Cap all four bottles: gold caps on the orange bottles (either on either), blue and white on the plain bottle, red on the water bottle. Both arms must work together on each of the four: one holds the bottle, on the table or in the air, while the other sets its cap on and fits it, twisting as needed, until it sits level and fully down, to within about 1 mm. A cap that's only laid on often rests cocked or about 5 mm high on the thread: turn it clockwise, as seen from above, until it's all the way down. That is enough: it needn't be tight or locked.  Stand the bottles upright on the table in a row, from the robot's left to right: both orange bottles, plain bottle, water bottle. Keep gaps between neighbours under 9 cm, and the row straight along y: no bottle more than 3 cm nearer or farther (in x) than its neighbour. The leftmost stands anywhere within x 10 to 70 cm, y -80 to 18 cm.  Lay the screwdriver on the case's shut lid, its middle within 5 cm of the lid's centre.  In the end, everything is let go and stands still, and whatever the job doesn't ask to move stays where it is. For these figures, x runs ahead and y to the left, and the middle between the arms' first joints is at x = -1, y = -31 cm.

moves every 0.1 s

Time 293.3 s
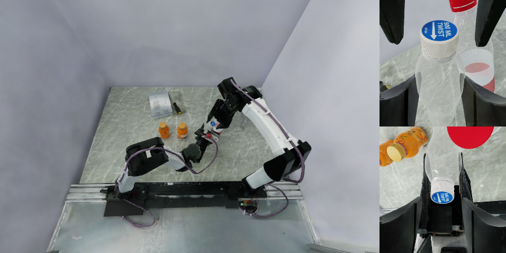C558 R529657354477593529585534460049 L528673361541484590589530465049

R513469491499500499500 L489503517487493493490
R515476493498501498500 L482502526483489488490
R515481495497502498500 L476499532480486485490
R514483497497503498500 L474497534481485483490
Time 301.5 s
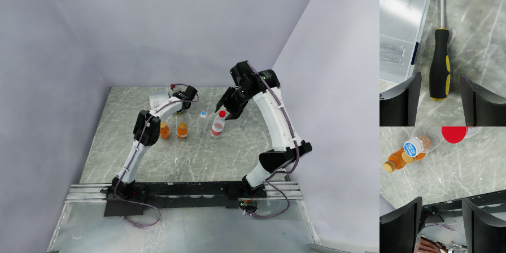C558 R536642357480593531580534451049 L482702417464566566587499549048

L486528507499499503500
L489530505499500503500
L491531503498500504500
L493528503498501504500
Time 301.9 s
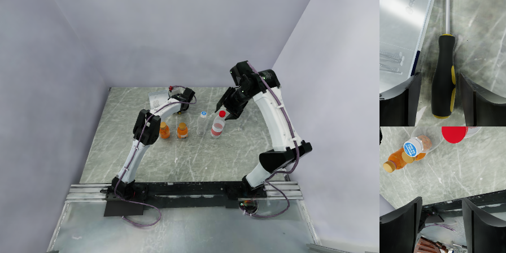C558 R536642357480593531580534451049 L480708419463566566586498551048

L494524503498501503500
L494520502498501503500
L493518501498501503500
L493517499497501504473
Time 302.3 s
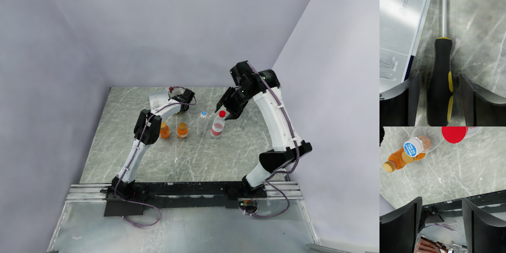C558 R536642357480593531580534451049 L480710421463564567586497550045

L493517496496501504473
L493517495495501504460
L493516494495501504471
L493516494495501504471
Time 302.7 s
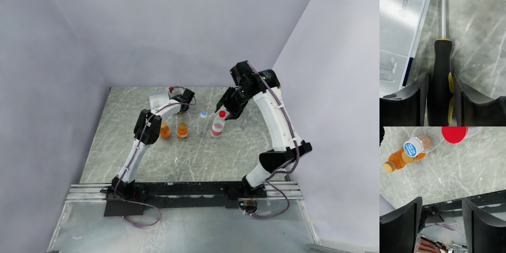C558 R536642357480593531580534451049 L480710422463564567586497550030

L493515494495501504471
L493515494495501504490
L493515494495500504490
L494510494495500504490
L494505494495500504490
L496495495495500504490
L497485495495500504490
L498474496496500503490
L500467497497500503490
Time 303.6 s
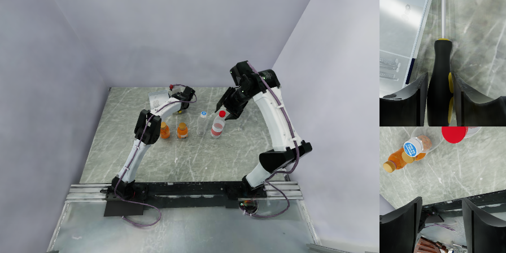C558 R536642357480593531580534451049 L480706422463565566587499550030

L500466496497500503490
L500468496497500503490
L496479493496500504490
L495490491495500504490
